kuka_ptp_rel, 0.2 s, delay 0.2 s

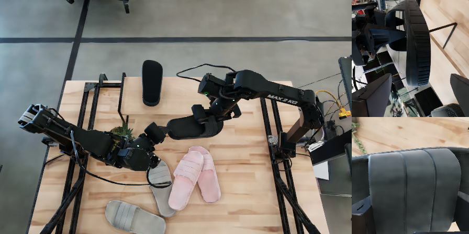R joints -12 97 103 -78 -10 63, 47 -99 264, -11 35 -93, 25 -90 -36, 56. L joints -22 89 79 -37 -54 64, -18 57 310, 59 -70 -41, -10 44 -89, 59. Camera -303 15 1047, 43 0 -90, 0 -100 0

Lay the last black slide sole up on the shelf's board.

R: GRIP(35.1)
L: PTP_REL {A1 1.09, A2 0.35, A3 -0.38, A4 1.70, A5 0.77, A6 1.42}
L: GRIP(58.2)
